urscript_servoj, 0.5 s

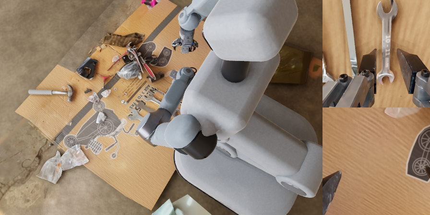R joints 16 26 -102 104 -7 -16 -40, 287 -330 133, 0 0 -100, 87 50 -1, 101. L joints 37 -88 63 -73 -115 5 -64, 169 -159 6, -2 -12 -99, -1 -99 12, 24. Camera 16 368 1450, 15 -24 -96, -85 -53 0
servoj([0.2867, 0.4571, -1.7734, 1.8225, -0.1259, -0.2735, -0.7033]) # right
rq_move(1) # right
servoj([0.6443, -1.5331, 1.1074, -1.2764, -2.0116, 0.0833, -1.1253]) # left
rq_move(193) # left

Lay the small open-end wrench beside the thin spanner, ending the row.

rq_move(0) # right
servoj([0.6287, -1.5095, 1.0893, -1.3762, -2.0302, 0.0670, -1.2025]) # left
rq_move(181) # left
